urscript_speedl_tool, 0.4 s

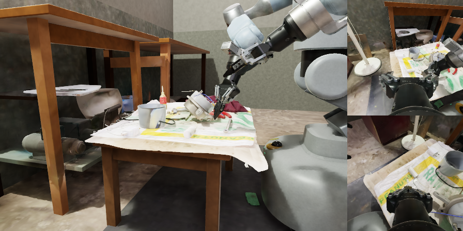R 139 168 780, -42 86 -29, -57 -1 82, 2. L 153 26 643, -66 59 46, 55 -3 83, 104. Camera 230, 0 20 98, 100 1 0

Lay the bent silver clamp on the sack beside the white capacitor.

speedl(in_tool([-0.021, -0.035, 0.087, -0.01, 0.00, 0.02]), a=5) # right
rq_move(255) # right
speedl(in_tool([0.000, 0.000, 0.000, 0.00, 0.00, 0.00]), a=5) # left
rq_move(0) # left
